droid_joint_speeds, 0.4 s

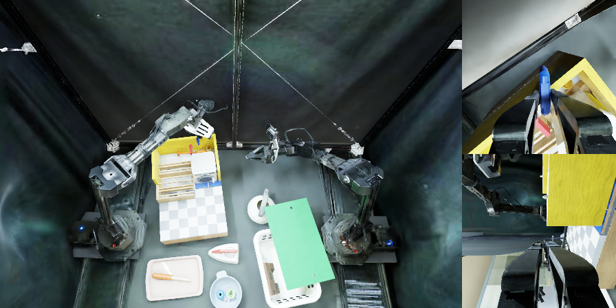R joints -59 20 23 106 75 -47, 279 -55 219, -17 99 1, 2 2 -100, 0. L joints 48 18 -20 4 76 -14, 377 145 220, 24 -14 -96, -50 -86 0, 12. Camera -218 11 1244, 44 0 -90, 2 -100 0

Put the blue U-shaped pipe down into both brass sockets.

[0.00, 0.00, 0.00, 0.00, 0.00, 0.00, 1.00, 0.00, 0.02, -0.25, -0.01, 0.23, 0.01, 1.00]
